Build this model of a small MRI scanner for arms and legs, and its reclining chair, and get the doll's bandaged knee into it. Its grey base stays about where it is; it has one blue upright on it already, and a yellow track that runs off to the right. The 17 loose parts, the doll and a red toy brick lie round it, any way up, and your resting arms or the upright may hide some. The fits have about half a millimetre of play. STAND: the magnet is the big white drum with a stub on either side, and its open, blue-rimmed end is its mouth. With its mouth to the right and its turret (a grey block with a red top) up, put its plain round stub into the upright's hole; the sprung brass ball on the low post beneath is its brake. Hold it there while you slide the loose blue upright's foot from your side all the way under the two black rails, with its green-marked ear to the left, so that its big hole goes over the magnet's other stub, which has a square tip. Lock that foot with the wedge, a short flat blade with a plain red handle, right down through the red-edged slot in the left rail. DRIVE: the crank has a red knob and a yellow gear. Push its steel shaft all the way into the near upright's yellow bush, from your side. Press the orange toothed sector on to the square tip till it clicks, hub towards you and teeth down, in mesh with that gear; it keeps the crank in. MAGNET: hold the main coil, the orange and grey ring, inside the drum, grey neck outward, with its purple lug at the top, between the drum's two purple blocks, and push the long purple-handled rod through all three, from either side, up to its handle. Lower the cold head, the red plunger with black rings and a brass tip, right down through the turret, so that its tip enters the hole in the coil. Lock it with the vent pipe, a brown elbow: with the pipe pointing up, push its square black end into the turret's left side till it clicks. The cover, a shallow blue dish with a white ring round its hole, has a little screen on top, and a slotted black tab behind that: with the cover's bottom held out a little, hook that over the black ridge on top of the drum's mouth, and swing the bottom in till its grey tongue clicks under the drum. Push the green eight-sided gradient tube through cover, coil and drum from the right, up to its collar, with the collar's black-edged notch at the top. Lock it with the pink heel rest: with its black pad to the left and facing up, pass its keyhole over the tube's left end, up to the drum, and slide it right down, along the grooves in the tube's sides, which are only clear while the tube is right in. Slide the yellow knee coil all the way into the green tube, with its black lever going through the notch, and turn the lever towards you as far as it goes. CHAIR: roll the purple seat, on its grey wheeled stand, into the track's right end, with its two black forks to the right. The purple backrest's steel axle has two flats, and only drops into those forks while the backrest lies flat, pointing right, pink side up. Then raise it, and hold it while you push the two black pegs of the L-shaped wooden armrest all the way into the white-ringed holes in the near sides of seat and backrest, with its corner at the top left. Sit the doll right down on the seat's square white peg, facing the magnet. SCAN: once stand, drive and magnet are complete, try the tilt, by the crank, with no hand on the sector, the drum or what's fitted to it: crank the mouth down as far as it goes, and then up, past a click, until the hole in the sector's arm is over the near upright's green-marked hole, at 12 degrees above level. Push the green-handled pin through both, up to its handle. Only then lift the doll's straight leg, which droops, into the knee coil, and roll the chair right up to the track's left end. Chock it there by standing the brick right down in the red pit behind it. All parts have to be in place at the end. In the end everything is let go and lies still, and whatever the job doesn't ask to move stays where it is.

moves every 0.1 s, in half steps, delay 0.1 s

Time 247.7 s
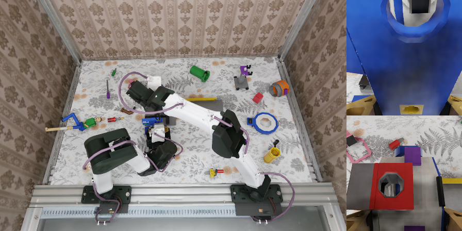C561 R476697383501570572600499501056 L476725360494526596600500507048

L510508502496512500490
L508510502496510500490
L508510502496510500490
L508510502496510500490
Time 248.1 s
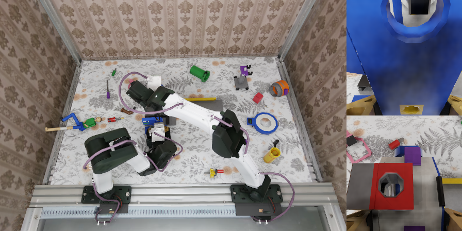C561 R476697383501570572600499501056 L476725361494526596600499506048

L506508501496510500490
L503508499497508501490
L501506498
L497506496
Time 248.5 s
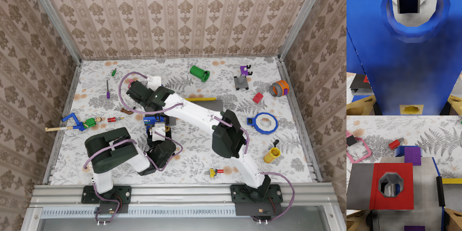C561 R476697383501570572600499501056 L477725361499527596600499502048

L496504498
L496502498
L496502500
hold
